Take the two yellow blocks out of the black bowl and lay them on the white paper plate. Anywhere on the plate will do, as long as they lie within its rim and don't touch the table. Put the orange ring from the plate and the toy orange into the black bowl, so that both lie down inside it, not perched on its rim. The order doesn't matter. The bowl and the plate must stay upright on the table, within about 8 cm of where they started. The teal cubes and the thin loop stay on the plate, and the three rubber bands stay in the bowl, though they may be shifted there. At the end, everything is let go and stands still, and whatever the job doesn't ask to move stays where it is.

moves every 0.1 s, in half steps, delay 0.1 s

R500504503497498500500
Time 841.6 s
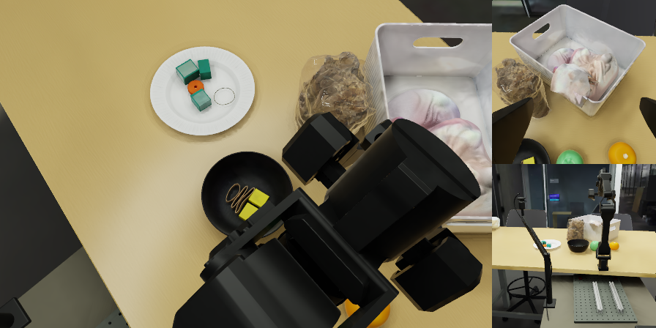C569 R536598283558563552565502424087

R498514509493492500500
R495528519486484499500
R494544528477478497500
R489560534470470497500
R484570538466462499500
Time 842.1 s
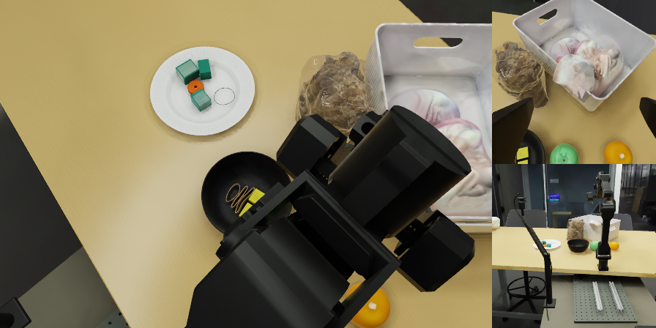C569 R535605287552569551574494433087

R480580540461456498500
R473586542460450497500
R467592540457444497500
R461596538456440499500
R455598533456436499500
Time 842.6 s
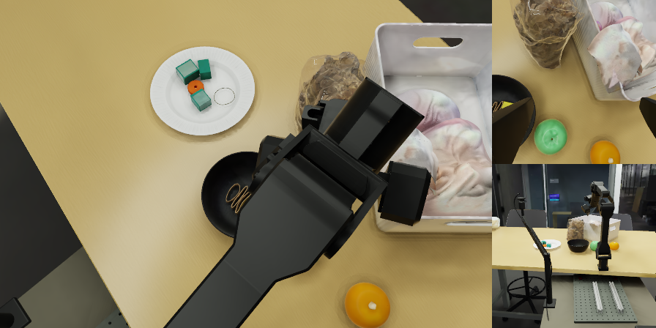C569 R529625297533585541594476474087

R449598527457434500500
R447596523460432500500
R445592516462432501500
R444586510465434503500
R445578503469438504500
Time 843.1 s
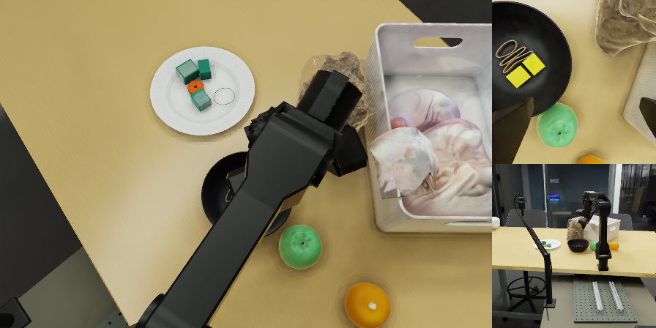C569 R517649304513597522590479538087

R450572500472442504500
R455562496474446505500
R459552494478454506500
R468540493484464505500
R474530495489472504500
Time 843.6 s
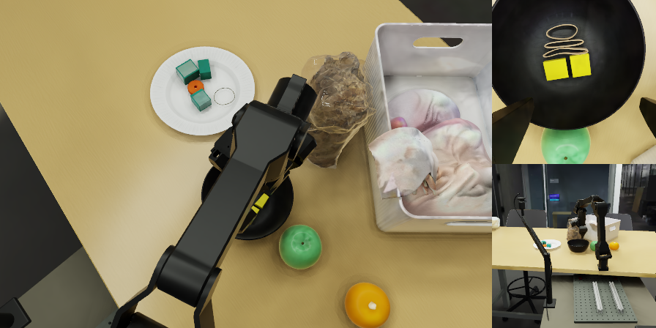C569 R505665303502600503563497578087

R485518496493484502500
R494506498497494500500
hold
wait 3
R500512500500498500491
R500522500500498500491
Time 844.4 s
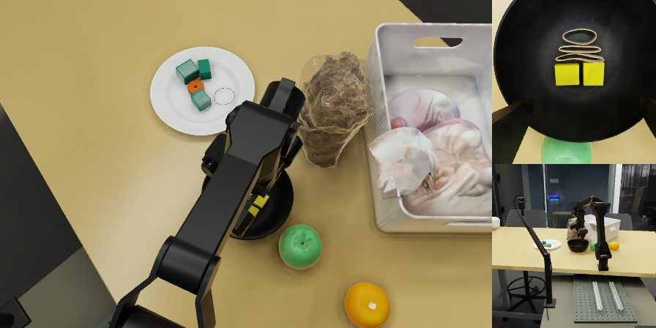C569 R502668303500600499555501583083

R500528500
R500526500
R500526500
R498526499
R497528500500498500500
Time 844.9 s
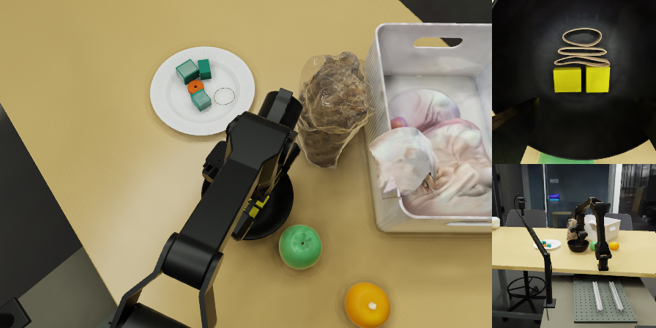C569 R502674302500600499555501584077

R499526502
R500526500500496500500
R500526500
R500528500
R500528500
